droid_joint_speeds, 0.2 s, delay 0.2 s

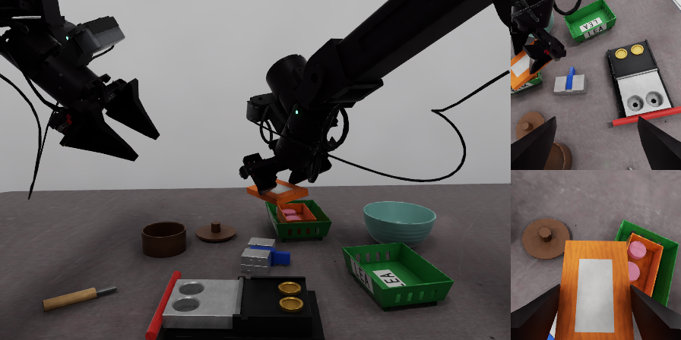R joints 28 112 84 -19 8 -4, 476 -81 112, 65 20 -73, 43 -89 14, 59. L joints -11 108 103 -76 47 96, 354 114 208, -4 -74 -67, -95 24 -21, 69. Camera -224 4 307, 97 -7 -23, -7 -100 0

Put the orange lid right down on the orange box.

[-0.08, 0.36, 0.41, -0.11, 0.17, 0.27, 0.48, 0.00, 0.00, 0.00, 0.00, 0.00, 0.00, 0.24]
